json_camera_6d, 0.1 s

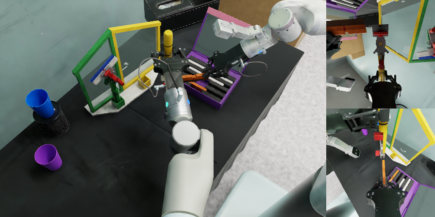R 134 -111 867, -74 42 53, -12 -85 51, 9. L 13 -159 742, -14 -89 43, -99 12 -7, 22. Camera 840, 0 -52 -86
{"right": {"position": [0.134, -0.111, 0.867], "rotation": [-0.663, -0.311, -0.681, -0.124, -0.852, 0.509], "gripper": 0.009}, "left": {"position": [0.013, -0.159, 0.742], "rotation": [-0.016, 0.439, 0.898, -0.990, 0.118, -0.075], "gripper": 0.022}}

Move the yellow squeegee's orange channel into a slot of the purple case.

{"right": {"position": [0.147, -0.112, 0.882], "rotation": [-0.670, -0.385, -0.635, -0.003, -0.854, 0.520], "gripper": 0.000}, "left": {"position": [0.013, -0.159, 0.742], "rotation": [-0.016, 0.439, 0.898, -0.990, 0.117, -0.075], "gripper": 0.000}}
